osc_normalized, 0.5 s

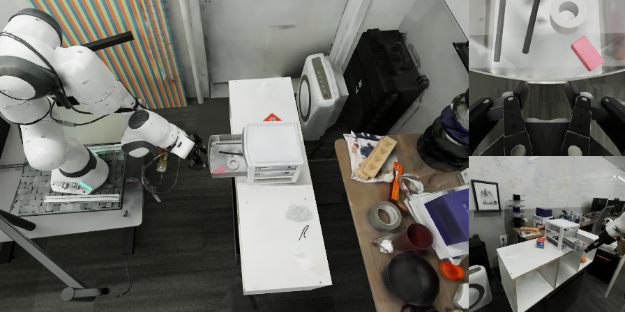R 476 2 367, 52 0 -85, -1 -100 0, 50. Camera 559 -516 1403, 2 45 -89, 100 -6 -1

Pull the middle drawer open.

[-0.004, 0.000, -0.002, 0.000, 0.000, 0.000, 0.77]
